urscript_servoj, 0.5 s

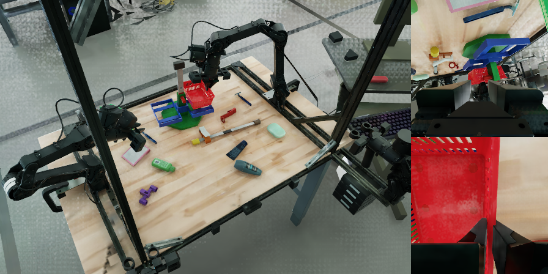R joints -28 100 79 -60 -2 70, 166 -146 118, 5 16 -99, -14 -98 -17, 2. L joints 12 27 20 -24 -7 11, 67 230 153, 29 -82 -49, 95 20 22, 23. Camera -791 462 1036, 57 -36 -74, -53 -85 0
servoj([-0.4936, 1.7488, 1.3794, -1.0441, -0.0272, 1.2165]) # right
rq_move(249) # right
servoj([0.2022, 0.4671, 0.3462, -0.4208, -0.1199, 0.1877]) # left
rq_move(181) # left

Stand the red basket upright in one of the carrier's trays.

servoj([-0.4971, 1.7610, 1.3371, -1.0000, -0.0379, 1.2161]) # right
rq_move(255) # right
rq_move(182) # left
